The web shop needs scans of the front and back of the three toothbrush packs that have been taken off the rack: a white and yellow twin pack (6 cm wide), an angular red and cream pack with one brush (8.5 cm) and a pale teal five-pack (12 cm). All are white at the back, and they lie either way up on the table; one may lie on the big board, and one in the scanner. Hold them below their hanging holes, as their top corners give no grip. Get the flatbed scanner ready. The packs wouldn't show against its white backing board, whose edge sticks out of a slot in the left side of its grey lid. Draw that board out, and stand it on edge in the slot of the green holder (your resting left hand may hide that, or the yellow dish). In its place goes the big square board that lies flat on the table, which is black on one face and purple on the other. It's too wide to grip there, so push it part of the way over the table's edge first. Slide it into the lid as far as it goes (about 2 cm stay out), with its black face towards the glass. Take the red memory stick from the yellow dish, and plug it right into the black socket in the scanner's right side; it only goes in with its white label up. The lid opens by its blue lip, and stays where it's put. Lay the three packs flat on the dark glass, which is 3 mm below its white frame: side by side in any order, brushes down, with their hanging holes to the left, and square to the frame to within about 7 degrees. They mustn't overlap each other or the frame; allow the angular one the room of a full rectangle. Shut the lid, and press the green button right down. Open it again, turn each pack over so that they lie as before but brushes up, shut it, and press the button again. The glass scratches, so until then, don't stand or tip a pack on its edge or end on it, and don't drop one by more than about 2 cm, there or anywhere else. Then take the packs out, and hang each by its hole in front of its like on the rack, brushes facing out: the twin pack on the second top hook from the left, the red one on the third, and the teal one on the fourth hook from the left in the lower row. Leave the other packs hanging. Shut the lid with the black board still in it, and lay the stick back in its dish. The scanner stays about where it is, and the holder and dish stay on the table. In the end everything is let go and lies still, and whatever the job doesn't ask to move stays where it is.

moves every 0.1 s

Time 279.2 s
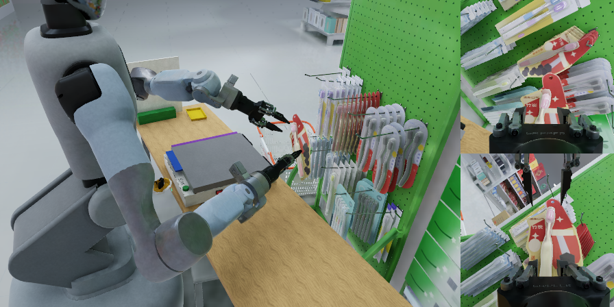C533 R557649486570492571535417456030e471618357 L550636504589544484534416457051e412624569

L517511498
L518511498
L514509499
L510507500
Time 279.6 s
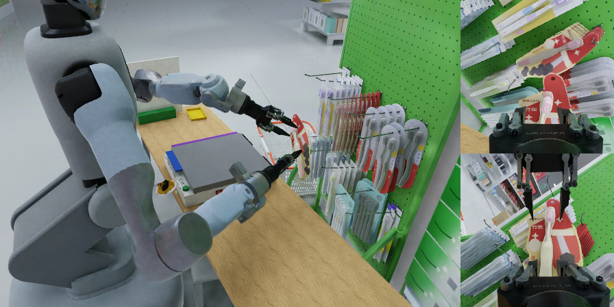C533 R557649486570492571535417456030e471618357 L556639503588544484534416457051e416625566

L506505501
L504504500
L503503500
R499499501 L502502501
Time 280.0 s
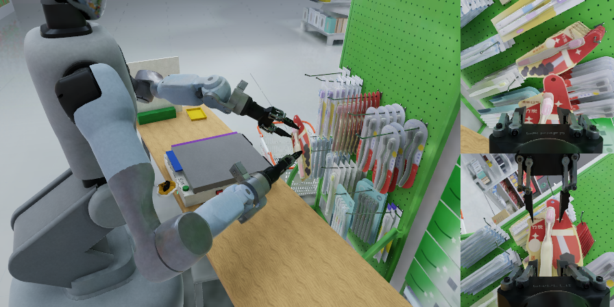C533 R558650485571492570535417456030e471618357 L558640502588544484534416457051e417625565

R499498502 L501502502500500500460
R499498502 L501501502500500500460
R498499502 L501501502500500500461
R499500502 L500502502500500500471
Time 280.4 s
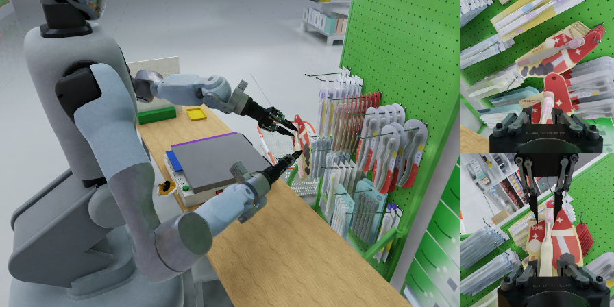C533 R558649486571492570535417456030e471618357 L558640502588544484534416457030e417625565

L500502502500500500471
R499500501 L500501502500500500471
R499500501 L500502502
R498500502 L500502502
R498500502 L500502502
L500502502
L500502502
R499500501 L500501502
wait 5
R499500501500500500517
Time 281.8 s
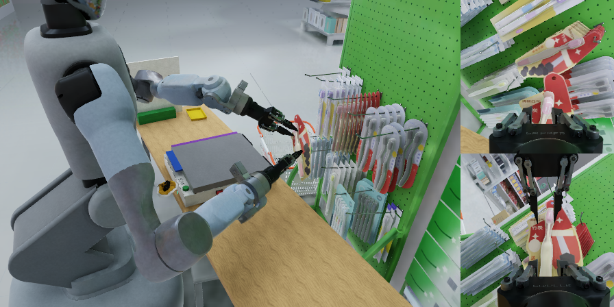C533 R558649486570492571535417456030e471618357 L558640502589544484533416457030e417625565

R499500501500500500517
R499500501500500500515
R502502498499501500505 L500499498
R502502498 L500499498
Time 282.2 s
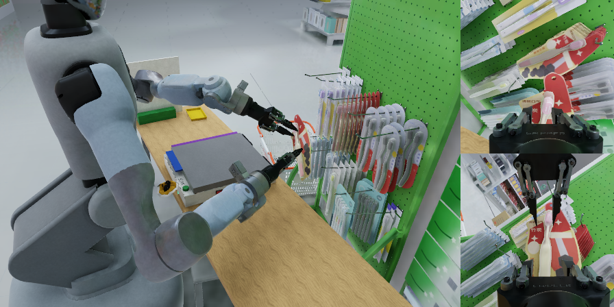C533 R557649486570492571535417456046e471618357 L558641503588544484534416457030e417625565

R502501498 L500499498
R502501498 L500499498
R498502494 L500499498
R495502490 L500500498
R485504479
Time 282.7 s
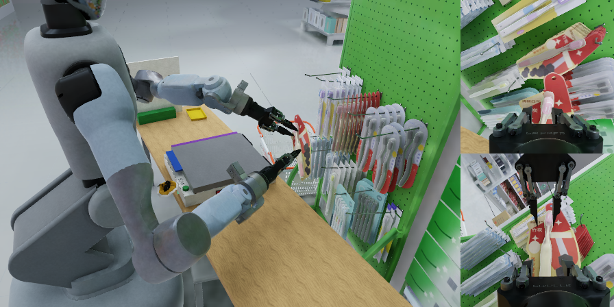C533 R555649484570492571535417456046e470616355 L558641503589544484534416457030e417625565

R477504472
R471507471498499503500
R469507474496498504500
R467510483489496511492 L501498501503501500490
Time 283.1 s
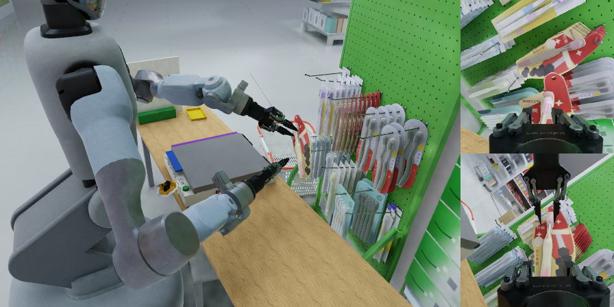C533 R543652474569500573541417461045e467606346 L558641503588544484534416456030e418624566

R464516492483494518492 L501496503507503500490
R463509500482493519494e501456482 L504490508515506498490
R464510503481492520500e502465489 L507487514522507498490
R465509503481492521500 L509484517526508498490
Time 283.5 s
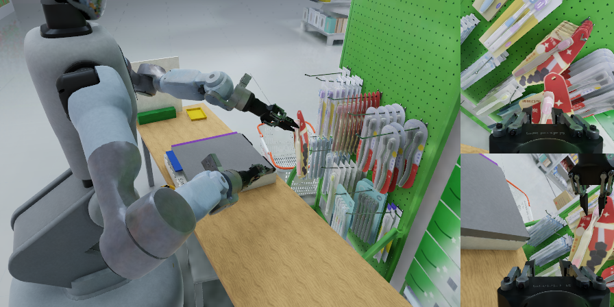C533 R529659473557536574565426486038e467591339 L559638505588545486529426439030e420619568

R468508503481492520500 L510482517528509497490
R469507504481492520500 L509483520529509497490e510476511
R471508503481493520500 L509483519529510497490e509477510
R472508504481493519500 L512482520531510497490
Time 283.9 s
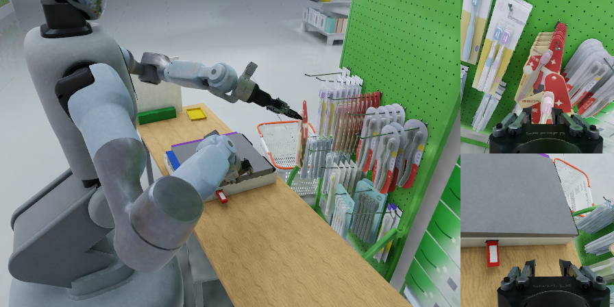C533 R511666473526575561588455517038e473589342 L564631513589545494513462408031e425608573

R472509504481493520500 L515480521534511497490
R472512503482491522500 L519486515523507498490
R488506502488496511500 L512494509508502499490
R489510498483497512500e566418551 L513499503505502500490
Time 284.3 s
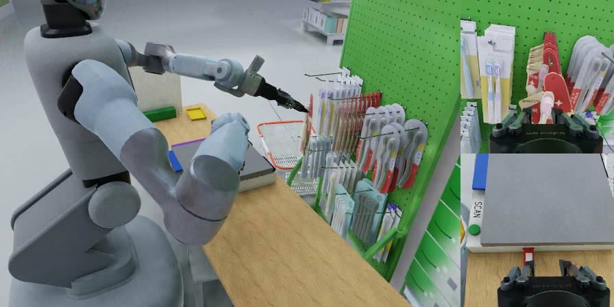C533 R501669476502587549593481532038e487588352 L569627518590544498504487401031e429600575

R486517495482496512500e557430554 L518501502504501500490
R492523491482497511500e546449553 L522502503e514502489
R506521490488499504500e526470534 L513503502
R511516496496501499500 L504502503
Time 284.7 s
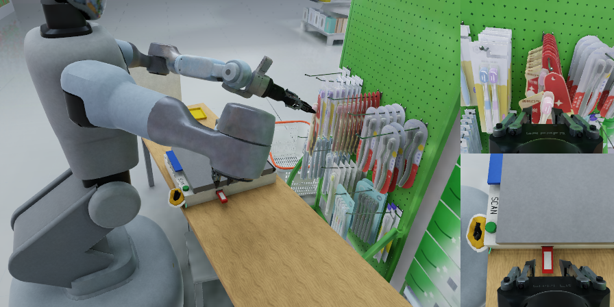C533 R495677476486594532592500538038e504570369 L576627518590543499503490401031e434600572

R505509499
R502504499
R503501500
R503501500
R503501499
R503501499
R503501499
R503501499
R503501499
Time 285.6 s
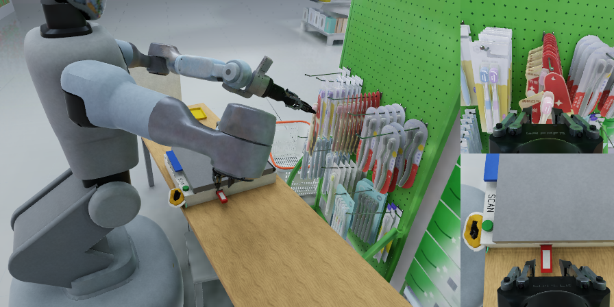C533 R495678476487594532593500538038e504571370 L576627519590544498503490401031e434600572

R502500499
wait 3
L506499500
L511497501
L514495500
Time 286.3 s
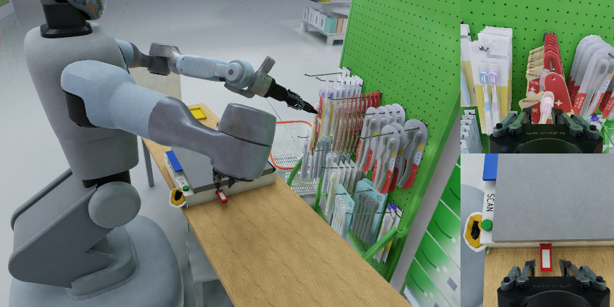C533 R495678476487594532593500537038e504571370 L578628519590544499503490401031e435600571

L514494500
L512496500
L510497500
L508498499
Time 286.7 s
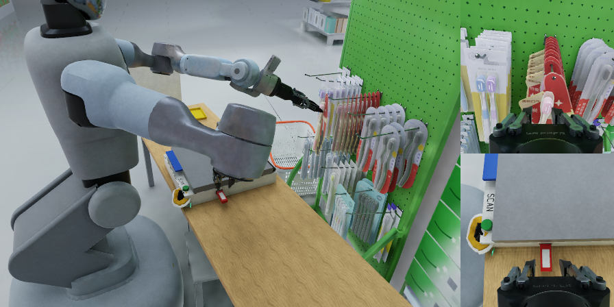C533 R495678475487594532593500537038e504571370 L582627520590544499503490401031e438599569

L508498499
L508498499
L509498499
L505499499
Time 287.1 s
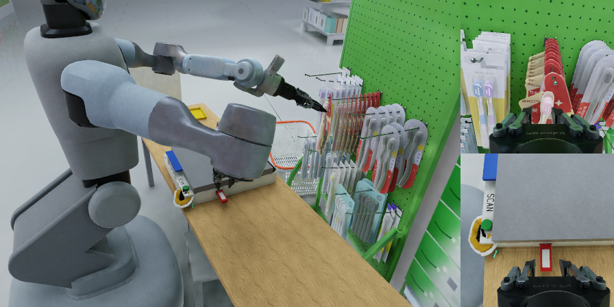C533 R495678475487594532593500537038e504571370 L585627519590544499503490401031e440598568

L502499499
L501499498
L501499498
L501499499
L500498499
L500498498
L500498499
L500498499
L500498499
L500498499
L500499499
L500499499
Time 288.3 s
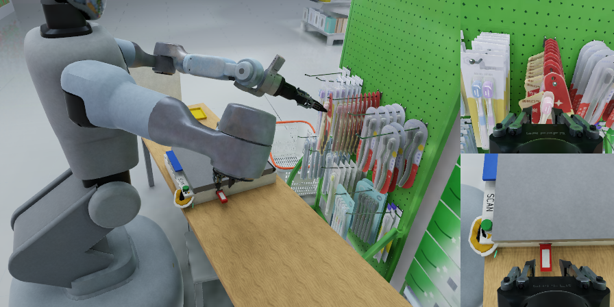C533 R495678476487594532593500537038e504571370 L585627519590544499503490401031e440598567

hold
L504502500
L508505500
L510506499
L510505499
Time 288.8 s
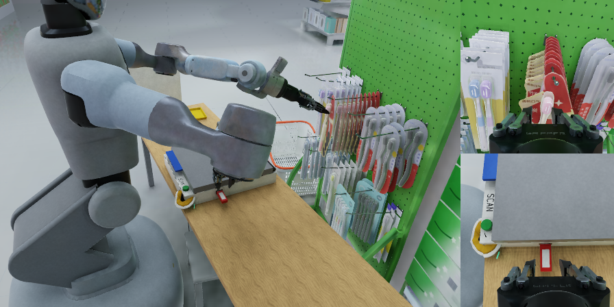C533 R495678476487594532593500537038e504571370 L588629519590544499503490401031e441598566

L510504500
L510504500
L506502500
L502501499
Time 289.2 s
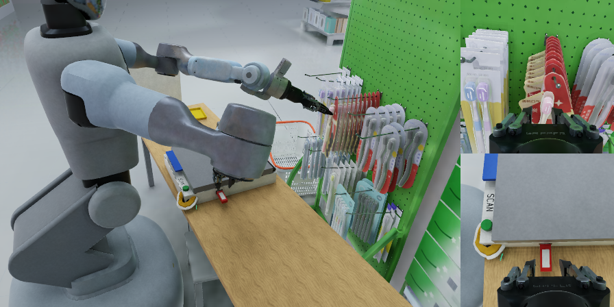C533 R495678476487594532593500537038e504571370 L591629520590544499503490401031e443598564

hold
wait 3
R499506500 L501501499500501500517
R499512501 L500501499500501500517
R497515500 L491497500500500500514
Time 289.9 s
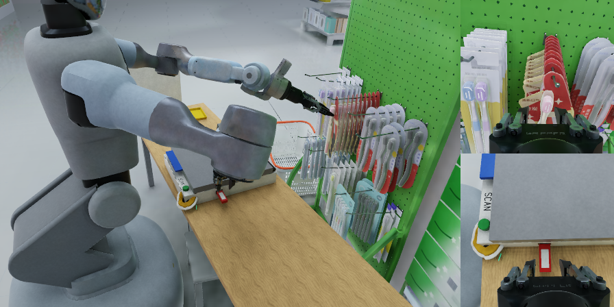C533 R496680476487594532593500537038e504572370 L591630519590544498503490401042e443598564

R497516500e506496510 L483492501500500500505
R497512500e506491511 L474488500
R499508499 L469485499
R500506500 L468483497
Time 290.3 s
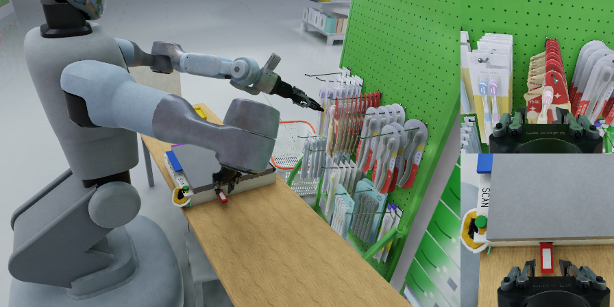C533 R495685476487594532593500537038e506570374 L580625520590544499503490401046e437598571

R499506501 L468483497
R498508501e505491510 L477488497
R498509500e506489512 L485492498
R500508499 L492497498
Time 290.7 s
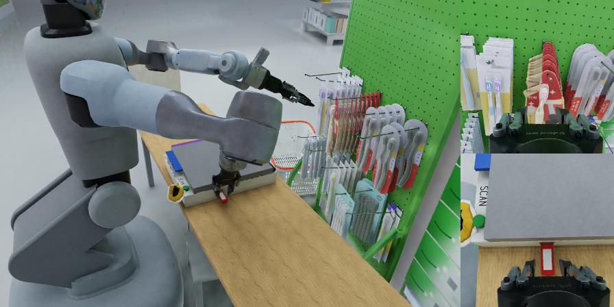C533 R495687476487594532593500537038e508568377 L572620520590543498502490401046e432597575

R500507500 L497499501
R499506501
R498505500e504491510 Le500494502
R498503500500499500462e504490509 Le500494502
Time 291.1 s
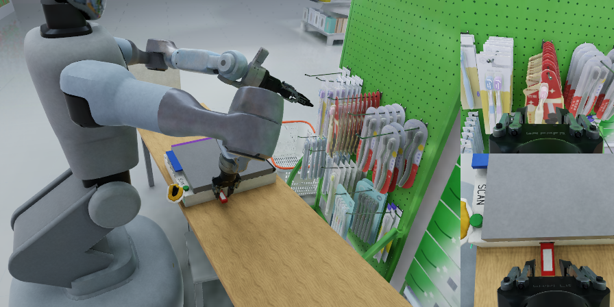C533 R494689477487594532593500537032e509567379 L572621519590544498502490401046e432597575

R500501499500499500462
R500501500500499500474
R499501500500499500480
R499501500500500500480
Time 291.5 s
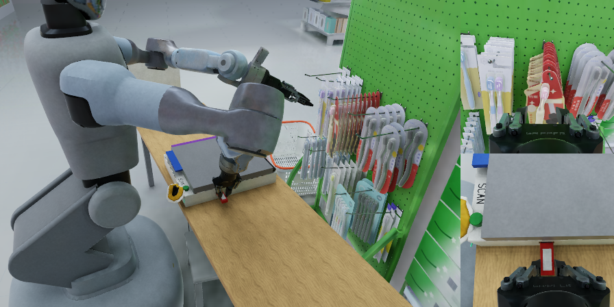C533 R495689476487594532593500538021e509566379 L572621520590544498503490401046e432596575

R499501500500500500480
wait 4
R502501494 L495501501503501499496
R504500489 L489503502506502497500
R506500485 L475508505513505493500
R506499486e497488495 L464513506520507491500
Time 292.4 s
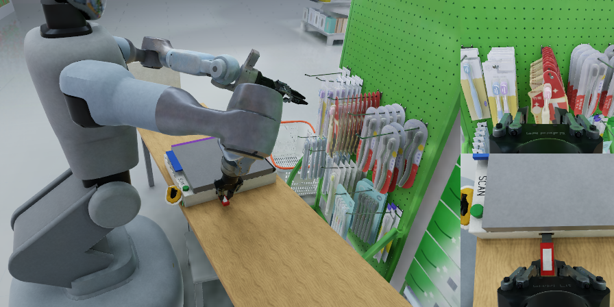C533 R496689473487594532593500538021e508565376 L566620523594535500498505400043e425595580

R504493490e497484496 L454520506524509491500
R504487492 L451518503525511490500
R501480497500501503490 L449520506525510489500
R500478499500502506490 L449521505525510489500e451500514
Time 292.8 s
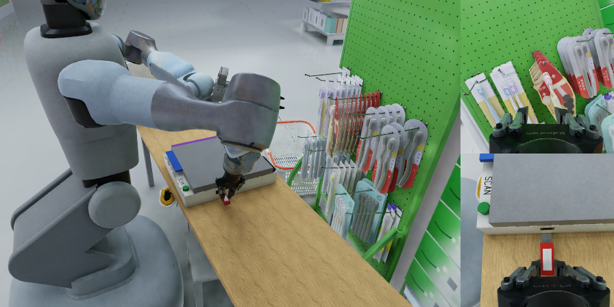C533 R497684470484593532593503537021e506560374 L548624527598517497490543410043e407593588

R501475502502507514490 L449523505525510490500e451500511
R502474503502511521490 L449522508525509490500
R506476504502513523490e498496497 L450521509525509490500
R506477507503514524490e500500501 L451521510525509490500
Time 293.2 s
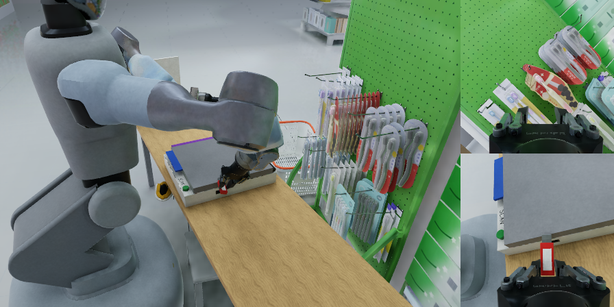C533 R495673472461583539592532523022e505559372 L528629530599502486489575435043e389590593

R505479511503513524490 L451521511525509489500
R502480516505513524490 L452520513525508489500
R500479524506513524490 L452521514526508489500e464494499
R499481528507512524490 L452520513526508489500e466494498
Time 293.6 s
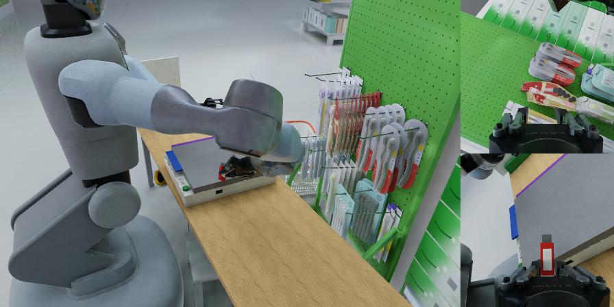C533 R494665478445565553580559511022e506562373 L510634533596492472498593465043e376587593

R497481535508511523490 L453520515525508489500
R495482538508512522490 L453518514525508489500
R493480544510512522490 L452519515526508488500
R491480549511512522490 L451519514527509488500
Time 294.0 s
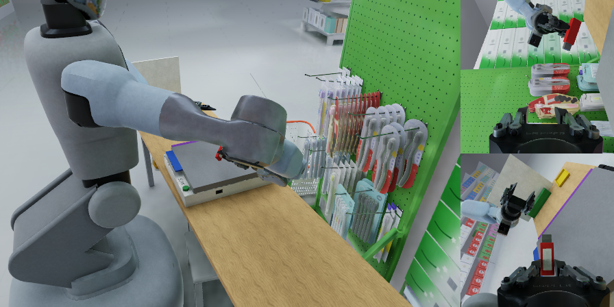C533 R492655497439532572555583509022e509574380 L488640537587487453517598505043e365582593

R489481554512512521490 L465517511522506491500
R488481558512512520490e500544518 L478512507517504493500
R489483554511510518490e497545518 L494505498508503496500
R490483549511510517490 L506501497
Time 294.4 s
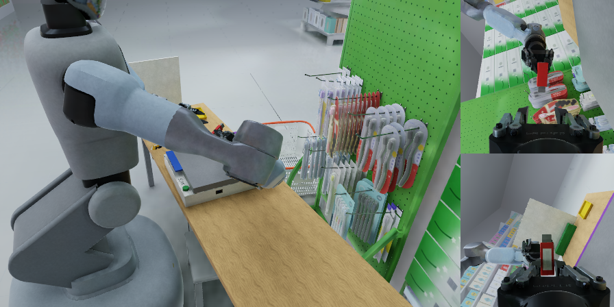C533 R488647520448502585532593517022e509589388 L481644539584490446526594523043e362580592

R494489534507507511490 L507499495
R494494520504504507490 L503498497
R501495510503502503490
R499499503
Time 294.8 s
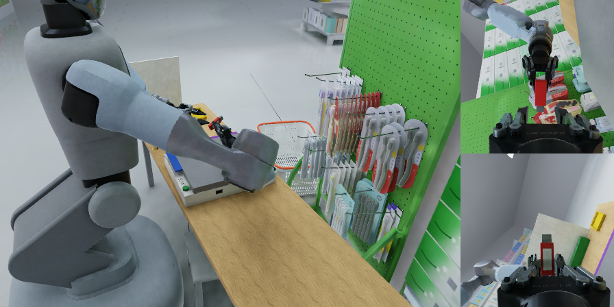C533 R486645528452493588525595521022e509595392 L482643538584490446526594523043e363581593

hold
hold
hold
hold
hold
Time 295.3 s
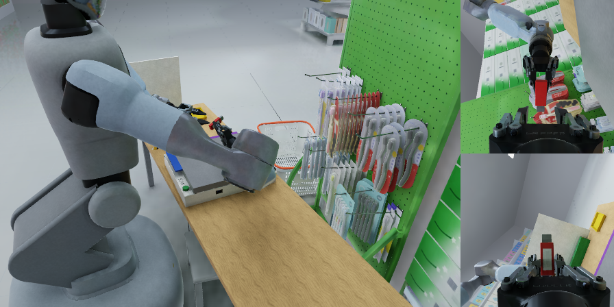C533 R486645528452493588525594521022e509595393 L482643538584490446526594523043e363581593

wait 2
L511498493
L521496485
L523494483
L519496487
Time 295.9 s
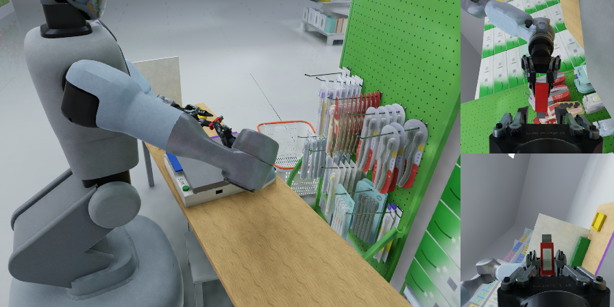C533 R486645528452492587525594522022e509595393 L489642533584490446526594523043e368583593

L513497492
L508497494
L505499497
L504499497
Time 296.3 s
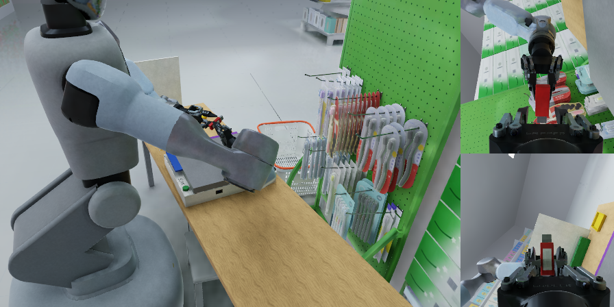C533 R486645528452492587525594522022e509595393 L493642530584490446526594523043e370584593

L503500499
L502499499
L501500500500501500460
L500500501500501500460
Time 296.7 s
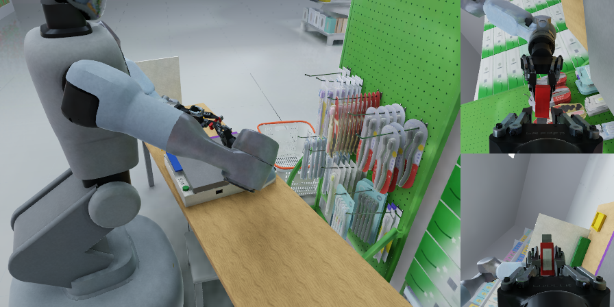C533 R486645528452492587525594522022e509595393 L493642530583490446526594523031e371585593

L500500501500500500470
L499499500500500499479
L499500500500500499479
L499500500500500500479
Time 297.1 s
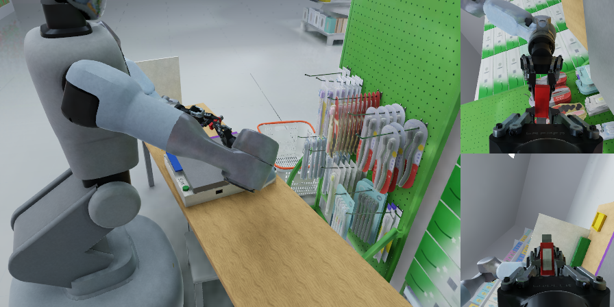C533 R486645528452492587525594522022e509595393 L493642530583490446526594523022e371585593

hold
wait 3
R500500500500500500517
R500500500500500500517
R501500500500501500515
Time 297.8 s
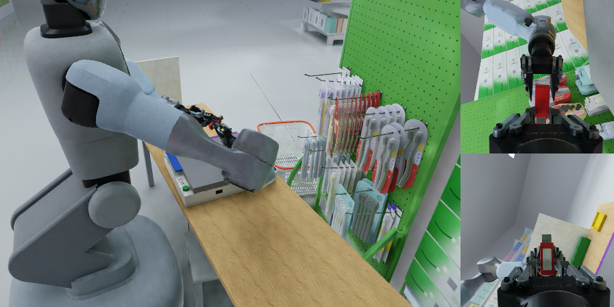C533 R486645528452492587525594522033e509595393 L493642530583490446526594523022e371585593

R501500500500501500505
hold
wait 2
R503500496
R505500491
